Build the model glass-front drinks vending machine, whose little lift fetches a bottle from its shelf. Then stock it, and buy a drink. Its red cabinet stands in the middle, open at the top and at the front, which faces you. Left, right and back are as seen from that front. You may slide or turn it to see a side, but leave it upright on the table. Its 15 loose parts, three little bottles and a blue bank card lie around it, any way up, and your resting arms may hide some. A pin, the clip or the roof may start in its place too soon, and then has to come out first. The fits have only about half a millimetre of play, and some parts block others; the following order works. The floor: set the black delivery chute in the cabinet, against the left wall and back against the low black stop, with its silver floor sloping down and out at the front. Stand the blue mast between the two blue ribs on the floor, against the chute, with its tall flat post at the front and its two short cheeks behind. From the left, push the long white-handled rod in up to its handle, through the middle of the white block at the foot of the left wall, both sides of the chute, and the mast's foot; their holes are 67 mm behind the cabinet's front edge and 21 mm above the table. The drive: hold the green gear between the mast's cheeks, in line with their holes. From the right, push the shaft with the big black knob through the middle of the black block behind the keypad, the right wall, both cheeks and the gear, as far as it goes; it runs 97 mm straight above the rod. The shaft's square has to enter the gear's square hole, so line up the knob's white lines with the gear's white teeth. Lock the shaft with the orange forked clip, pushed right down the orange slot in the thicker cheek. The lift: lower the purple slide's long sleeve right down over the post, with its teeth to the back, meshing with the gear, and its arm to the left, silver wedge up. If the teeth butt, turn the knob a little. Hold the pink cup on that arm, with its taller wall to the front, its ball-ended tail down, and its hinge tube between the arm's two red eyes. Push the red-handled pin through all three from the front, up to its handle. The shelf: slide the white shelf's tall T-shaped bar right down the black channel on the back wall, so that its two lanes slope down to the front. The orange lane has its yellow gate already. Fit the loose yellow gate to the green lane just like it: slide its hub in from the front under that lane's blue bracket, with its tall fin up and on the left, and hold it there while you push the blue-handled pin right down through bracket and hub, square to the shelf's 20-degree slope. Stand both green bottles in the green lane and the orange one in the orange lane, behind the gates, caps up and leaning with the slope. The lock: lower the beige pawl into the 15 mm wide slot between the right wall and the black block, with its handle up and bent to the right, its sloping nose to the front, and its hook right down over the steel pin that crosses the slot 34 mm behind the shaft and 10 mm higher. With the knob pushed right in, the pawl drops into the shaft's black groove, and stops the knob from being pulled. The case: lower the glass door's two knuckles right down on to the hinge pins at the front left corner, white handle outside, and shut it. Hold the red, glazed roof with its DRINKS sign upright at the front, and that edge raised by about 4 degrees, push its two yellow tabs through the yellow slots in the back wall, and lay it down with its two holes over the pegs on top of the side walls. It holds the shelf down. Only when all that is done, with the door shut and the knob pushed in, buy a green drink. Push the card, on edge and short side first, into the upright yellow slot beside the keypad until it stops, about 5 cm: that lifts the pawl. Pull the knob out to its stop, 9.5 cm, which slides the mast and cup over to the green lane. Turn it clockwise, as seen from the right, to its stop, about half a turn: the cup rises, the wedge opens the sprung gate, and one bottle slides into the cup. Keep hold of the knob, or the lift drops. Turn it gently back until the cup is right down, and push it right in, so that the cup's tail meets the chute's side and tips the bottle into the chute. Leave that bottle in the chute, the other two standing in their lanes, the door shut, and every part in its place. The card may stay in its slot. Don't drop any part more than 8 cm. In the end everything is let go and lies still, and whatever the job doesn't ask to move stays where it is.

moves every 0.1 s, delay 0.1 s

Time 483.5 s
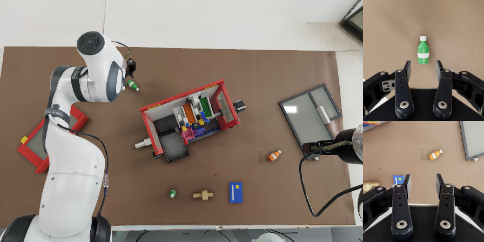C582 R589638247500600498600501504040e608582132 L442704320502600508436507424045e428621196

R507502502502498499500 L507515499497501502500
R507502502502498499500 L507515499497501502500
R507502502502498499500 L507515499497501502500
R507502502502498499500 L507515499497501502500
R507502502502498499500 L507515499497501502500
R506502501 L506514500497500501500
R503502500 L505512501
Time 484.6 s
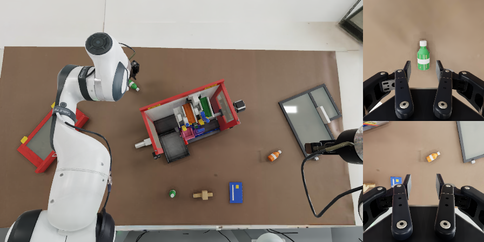C582 R591638248500600500600500506040e608582131 L443708319500600505434504425045e430624198

hold
hold
hold
L498500501
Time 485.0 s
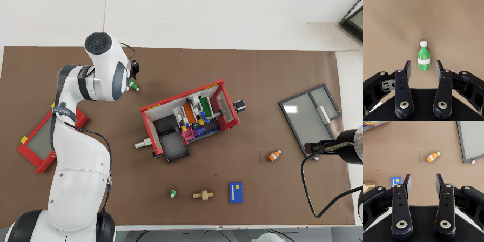C582 R591638248500600500600500506040e608582131 L444708319501600505435504424045e430624198

hold
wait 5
L501503500
L501506500
L501508500
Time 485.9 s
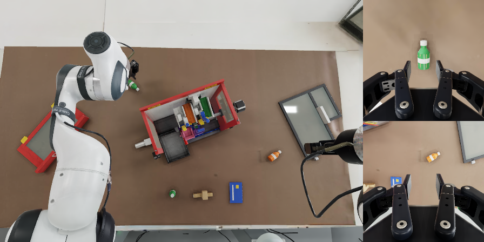C582 R591639248500600500600500506040e608582131 L443708319501600505435504424045e430625198

L501509501
L501510501
L501509502501501500500
L501509502
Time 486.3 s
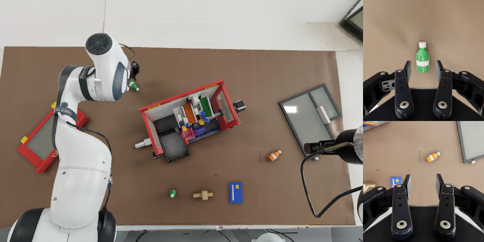C582 R591639248500600500600500506040e608582131 L443711319500600503435503424045e430626198

L501509503
L501509504
L502510504
L502510504
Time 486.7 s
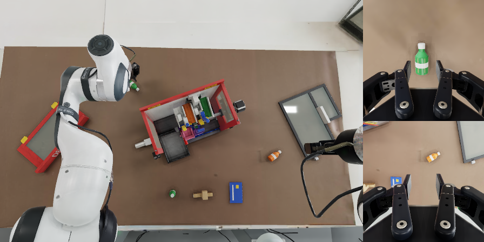C582 R591639248500600500600500506040e608582131 L443713319500600503435502424045e430627199

L502509503
L502509503
L502510503
L502510503
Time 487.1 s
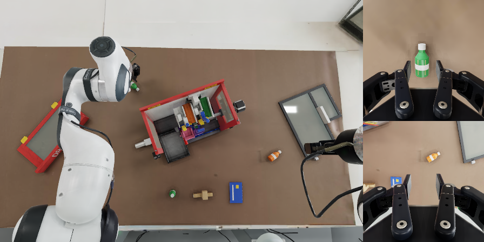C582 R591639248500600500600500506040e608582131 L443715319500600503436502424045e431628199

L502510502
L502511502
L502510502
L502507502
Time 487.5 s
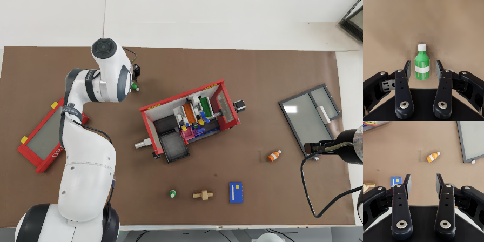C582 R591639248500600500600500506040e608582131 L443718319499600503436502423045e431629200

L502505501
L502503501
L503502501
L503502501
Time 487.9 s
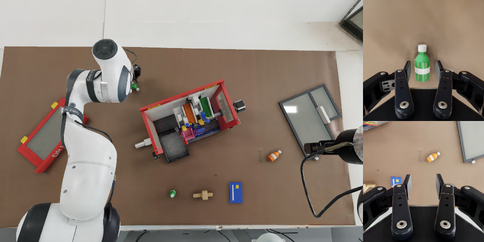C582 R591639248500600500600500506040e608582131 L443719319499600503436502423045e431629200

L503502501
L502502501
L502502501
L501502500
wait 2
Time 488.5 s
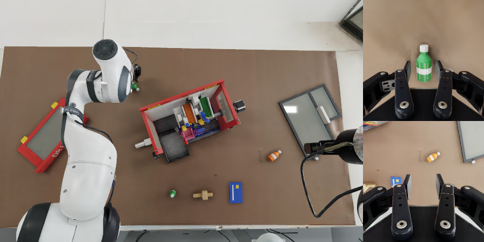C582 R591638248500600500600500506040e608582131 L443719320500600504436503423045e431630200

hold
hold
L501501498
L500500497
L500498497
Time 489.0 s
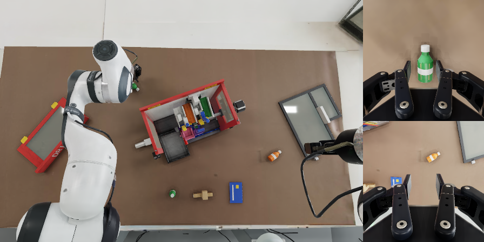C582 R591638248500600500600500506040e608582131 L444720320500600505435504424045e431630200

L500497497
L500497497
L500497497
L500497497
L500497497
L500497497
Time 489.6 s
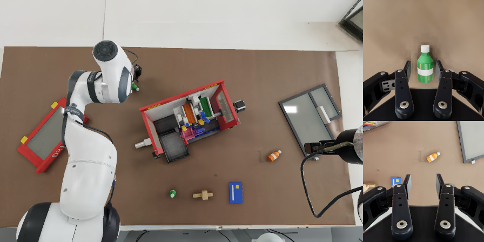C582 R591638248500600500600500506040e608582131 L444720321500600505435504424045e431629200

L500497497
L500497497
L500498498
hold
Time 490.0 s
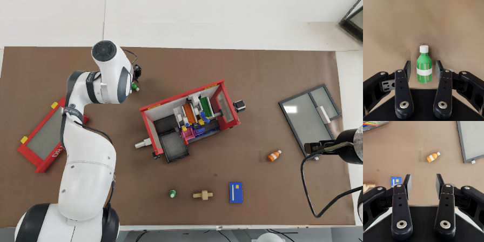C582 R591638248500600500600500506040e608582131 L444719320501600505435504424045e431629200

hold
hold
hold
L500501500499500500460
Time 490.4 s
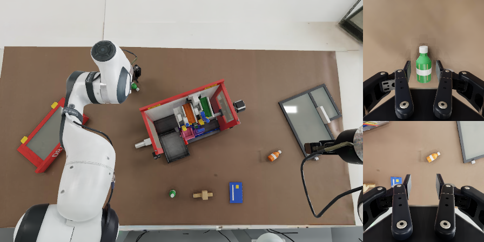C582 R591638248500600500600500506040e608582131 L444719320501600505435504424045e431628199

L499501500499500500460
L499500501499500500460
L499500501499500500472
L499500501499500500475
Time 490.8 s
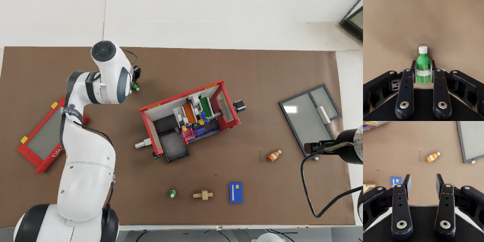C582 R591638248500600500600500506040e608582131 L444719320501600505435504424026e431628199

L499500501499500500475
L499500501499500500475
hold
hold
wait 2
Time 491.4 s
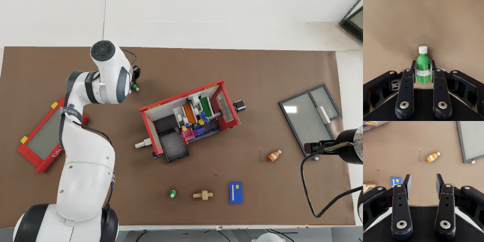C582 R591638248500600500600500506040e608582131 L443719320501600504435504424025e430628200

hold
L501501502
L501501502
L501502502
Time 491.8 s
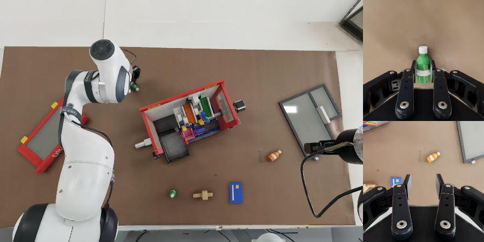C582 R591638248500600500600500506040e608582131 L444719319502600503435504424025e430628200

L500502502
L500502502
L499502502
L499502502
L499502502
L499502502
L499502502
L499502502
L499502502
L499501501
L499501501
hold
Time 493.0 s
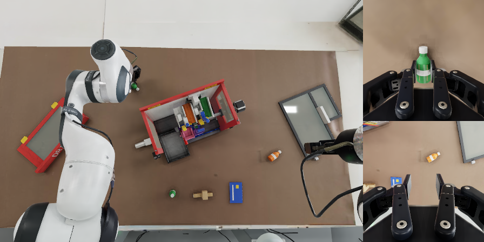C582 R591638248500600500600500506040e608582131 L444719320502600504434504425025e430629200

hold
L499486500
L500472500
L504452497501496498490
L508436493500493495490
L515422486500489491490
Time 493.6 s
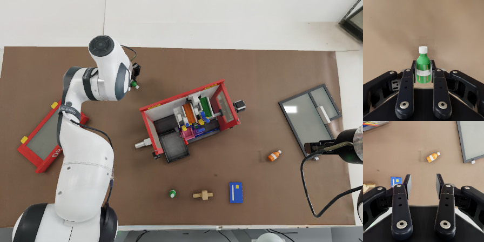C582 R591638248500600500600500506040e608582131 L444713321502600505434505425025e429627200

L520413479500485488490
L524411473500483485490
L526412467499482484490
L528418459498482484490
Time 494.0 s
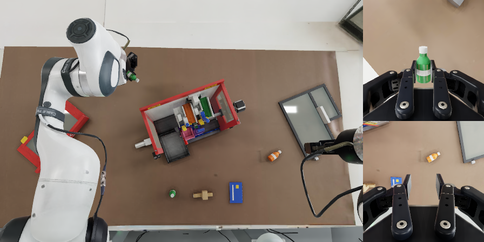C582 R591638248500600500600500506040e608582131 L450688319511599507444512418025e427618195

L528423453498482483490e481443451
L529428445498481482490e478440443
L529431439497481481490
R488495496497500503500 L529436432498482482490
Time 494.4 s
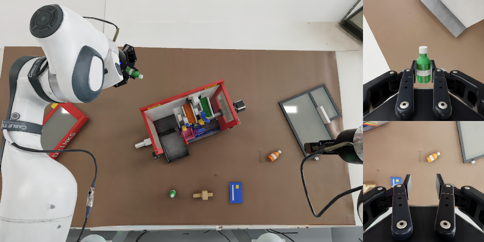C582 R591638248500600500600500506040e608582131 L458663311524596511461520410025e423606185

R476490493494501506500 L530440428498482482490
R458484489490502511500 L529447422498482483490
R446480488487503515500 L527453417498482483490
R435476487484503517500 L526459412498483483490
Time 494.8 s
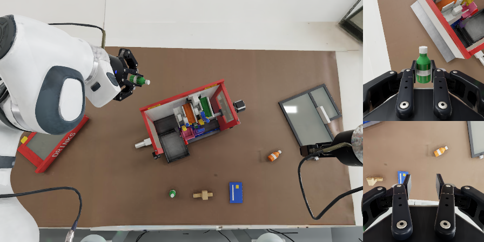C582 R584636245495600494600506505040e607582133 L467642296538591517481525405025e415593168

R429473487482504519500 L526463407498484483490
R426471487481504520500 L526469403499485483490
R425470488481504520500 L526472400499486483490
R426470487481504520495 L525477398500486484490
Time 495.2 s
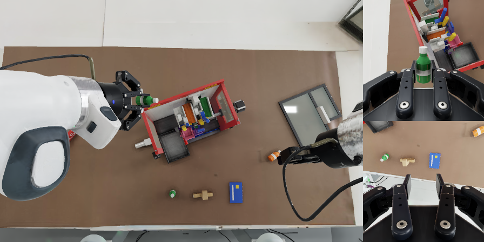C582 R563628239475594476597525499040e603582142 L475627277548585524502526404025e400585150

R426469487481504520495 L524481397500486485490e433504423
R426468486481504520494 L522485397501487485490e439510424
R427468485481504520500 L518489399501486487490
R427468485481504520500 L512494405502487488490
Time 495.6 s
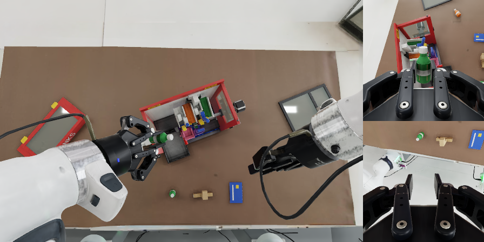C582 R540619233456580460589543488035e599583150 L486617251557576530519523405025e384584132

R427468484481504520500 L508498411502487490490
R432469485482504519500 L504502423502488491490
R436471485483504517500 L501504434502489493490
R446475488485504515500 L495507456503492496490
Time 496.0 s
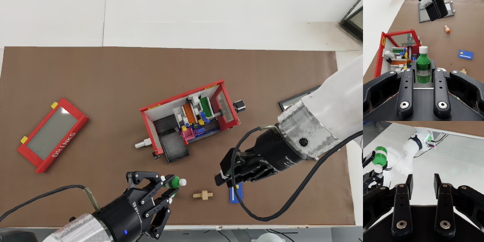C582 R515610227439558446578557474034e595585155 L493612225562570536533519407025e375588116

R453478491487504514500 L491509474503494498490
R468485497492504510500 L489510487503496499490
R482491501495504506500 L490510493502497499490
R491495503498504504500 L492509493502497500490
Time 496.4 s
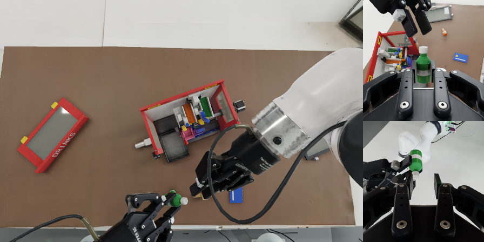C582 R505605224435548441573561469034e593585157 L493612220562568538535519408025e373591110

R494495503499504504500 L492509493502497500490
R494495503499504504500 L492508493502497500490
R495495503499504503500 L492508493502497500490
R495495503499504503500 L492508493502497500490
R495495503499504503500 L493508492502497500490
R495495503499504503500 L493508492502497500490
R495495503499504503500 L493508492
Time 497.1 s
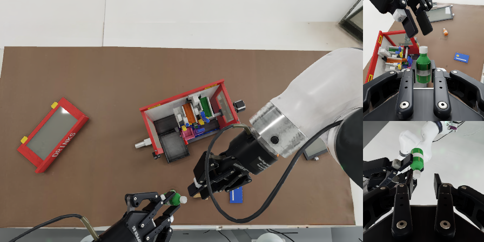C582 R505605224435547440573561468034e593586157 L493613221562568539536519409025e373591110

R495495503499504503500 L494507492
R496496502499504503500 L494507492
R498498500499503502500 L494507492
L494507492
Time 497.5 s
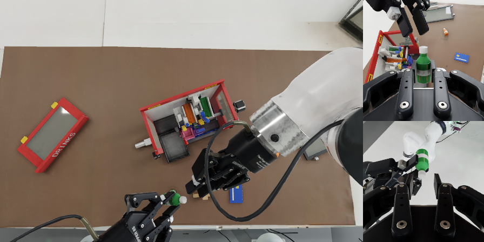C582 R503604225432545442571562466034e593586157 L493613221562568539536519409025e372591110

R501499497 L494507492
R501499497 L494507492
R501499497 L494506492
R502499497 L495504494
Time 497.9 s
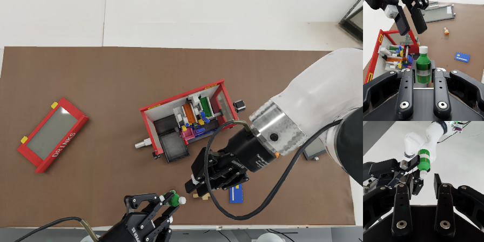C582 R503604226432545442570562465034e593585157 L492614220561568540537520409025e372591109

R502499497 L497501497
R502499498
hold
hold
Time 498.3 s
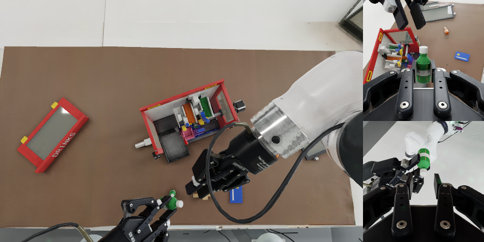C582 R503604225431545443570562465034e594585156 L491614218561568541538521410025e370592107

hold
hold
hold
R498500498
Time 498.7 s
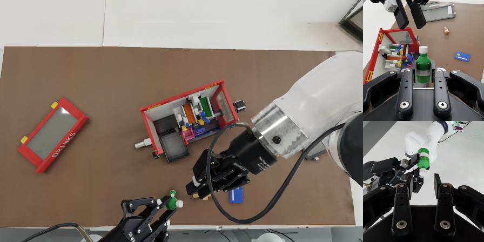C582 R503604225431544443570562465034e594585156 L491614218561568541538521410025e370592107

R495501496
R495502495
R494503494
R494503494
R495503495
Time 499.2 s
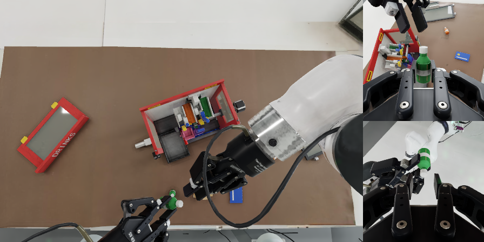C582 R502605224431544443570562465034e594585155 L491614218561568541538521410025e370592107

R494503494
R494503494500500499500
R494503494
R494503494
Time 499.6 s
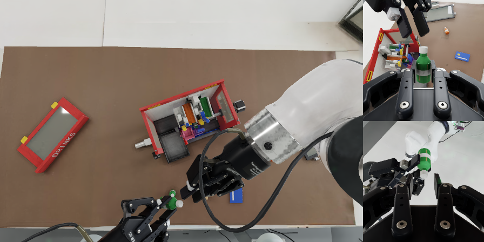C582 R500606222431544443570562464034e594585154 L491614218561568541538521410025e370592107

R493504493
R494504494
R494504493
R494505493
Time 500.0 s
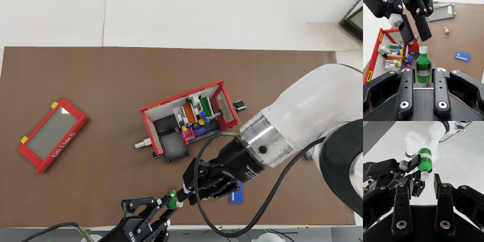C582 R498606221431544442570562464034e594584153 L491615218561568541538521410025e370592108

R495504494
R494504494
R494505494
R494504495
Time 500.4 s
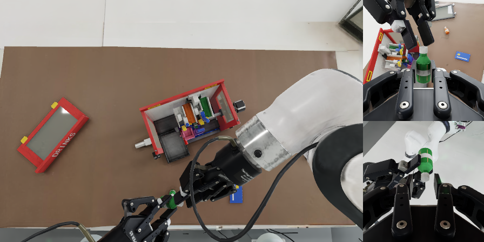C582 R497607219431544442570562464034e594584152 L491615219561568541538521410025e371592108

R496503496
R498502497
R499501498
hold
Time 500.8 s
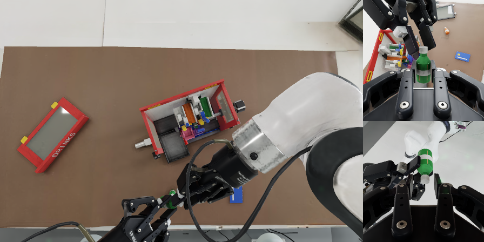C582 R496608218431544442570562464034e594584152 L491615219561568541538521410025e371592108

hold
hold
hold
hold
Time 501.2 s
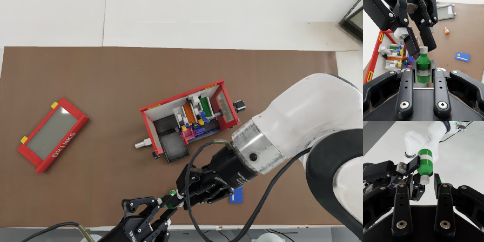C582 R496608218431544442570562464034e594584152 L491614219561568541538521410025e371592108

R502501501
R503502501501500499466
R503502501501500499466
R502502501501500499466
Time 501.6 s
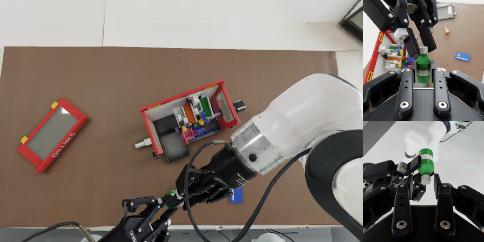C582 R495608218431544443570562464026e594584152 L491614219561568541538521410025e371592108

R501501500501500499482
R500501500500499499487 L501501498
R500501500500499499487 L501502498
R500501500500499499488 L501502498
L501502498
L501502498
L501502498
L501502498
L501502498
L501501498
L500501498
L500501498
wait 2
L500500499500501500521
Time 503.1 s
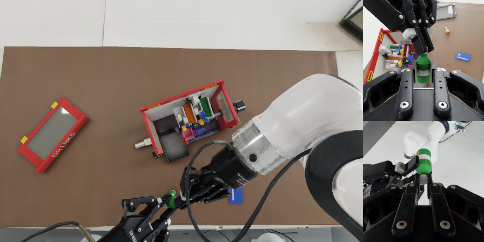C582 R496608218431545443570561464013e594584151 L491614219561568541538521410025e371592108

L500500499500501499521
L500500499500501499521
L500500499500501499512
R501500503
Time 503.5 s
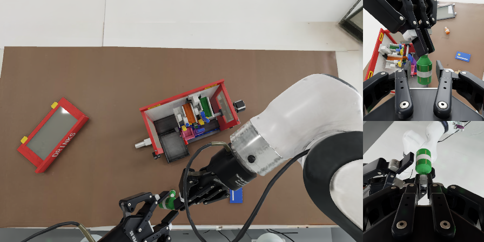C582 R495608217432545442571561465013e594584152 L491614219561568541538521410046e371592108

R502499503
R503499503
R503499502
R503499502
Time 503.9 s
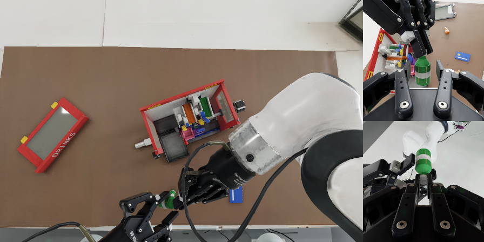C582 R495608218432545442571561465013e594584152 L492614218561568541538521410046e371592108

R503499502
R503499502
R503499502
R503500502
R502500501 L492491495
